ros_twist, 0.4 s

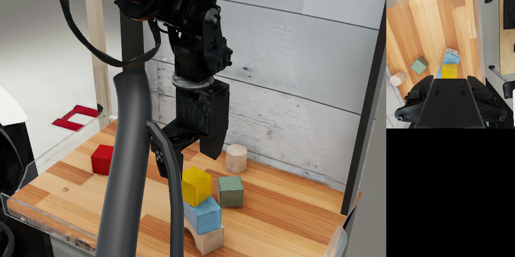R 249 -44 112, 0 1 -100, -98 22 0, 55. Camera -136 -258 436, 74 40 -54, 48 -88 0

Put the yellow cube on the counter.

twist: {linear: {x: 0.000, y: 0.000, z: 0.001}, angular: {x: 0.00, y: 0.00, z: 0.01}}
gripper: {position: 0.056}
